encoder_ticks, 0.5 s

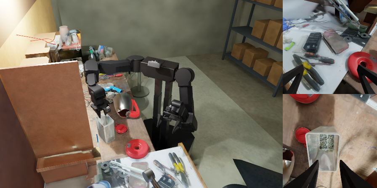R joints -98 33 95 -74 -99 27 89, 632 -160 218, 0 7 -100, 93 -38 -3, 38. L joints 23 -17 0 129 17 4 -87, 551 238 210, 88 -7 -46, -12 -99 -7, 99. Torso joints 100. Base. Camera 1420 532 1077, -73 -38 -56, -46 89 0
932,2418,3129,1210,919,2354,3058,38,2308,1856,2046,3515,2242,2090,1055,99,100,0,0,2048

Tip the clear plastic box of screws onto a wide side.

926,2418,3224,1248,941,2396,2950,38,2308,1856,2046,3515,2242,2090,1055,99,100,0,0,2048
